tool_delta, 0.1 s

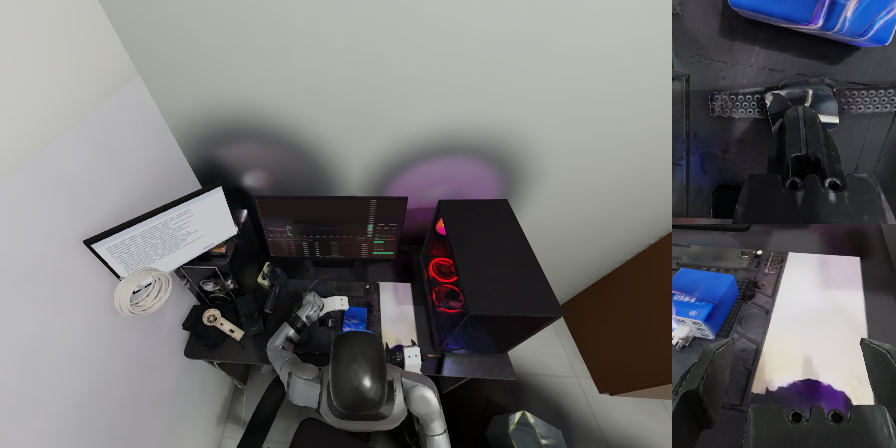R 192 982 275, -10 35 93, 99 2 10, 84. L -51 1051 396, 34 94 3, 13 -2 -99, 0. Camera 1086, -2 77 64, 100 3 0

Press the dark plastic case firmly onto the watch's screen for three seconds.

R500500500 L492507509497498497500
